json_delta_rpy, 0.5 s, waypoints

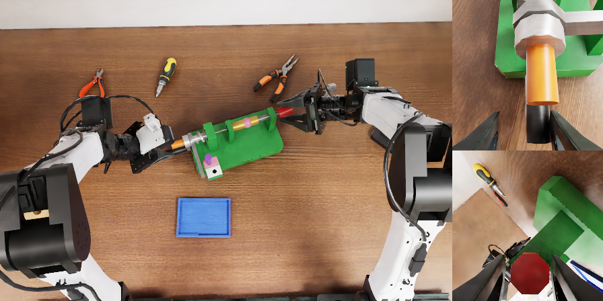R 443 -108 84, 17 88 -43, -68 -21 -70, 37. L 368 173 52, 24 -68 -69, -95 -30 -5, 37. Camera 39 34 883, 36 0 -93, -2 -100 -1

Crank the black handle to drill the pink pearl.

{"right": {"position": {"x": 0.1, "y": -0.1, "z": -0.3}, "grip": 0.40}, "left": {"position": {"x": -8.5, "y": -4.0, "z": -13.7}, "rotation": {"roll": 0.2, "pitch": 2.6, "yaw": -0.1}}}
